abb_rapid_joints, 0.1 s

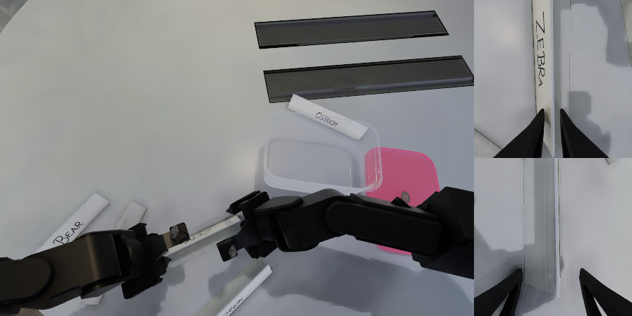R joints -69 34 86 -111 -43 34 46, 344 -9 27, 11 54 -83, 86 37 36, 62. L joints 85 -53 -110 133 80 15 -56, 282 136 37, 6 -31 -95, -91 -40 7, 17. Camera 271 2 562, 39 -2 -92, -1 -100 2
T_ROB_R: MoveAbsJ [-68.7,34.3,86.5,-110.6,-43.5,33.8,45.6], vmax, fine, tool0;
T_ROB_R: g_MoveTo 62.1;
T_ROB_L: MoveAbsJ [85.2,-52.8,-109.9,132.6,80.0,15.2,-55.6], vmax, fine, tool0;
T_ROB_L: g_MoveTo 16.9;

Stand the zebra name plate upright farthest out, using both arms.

T_ROB_R: g_MoveTo 61.7;
T_ROB_L: MoveAbsJ [85.4,-52.8,-109.7,132.7,80.4,15.1,-55.6], vmax, fine, tool0;
T_ROB_L: g_MoveTo 0.0;
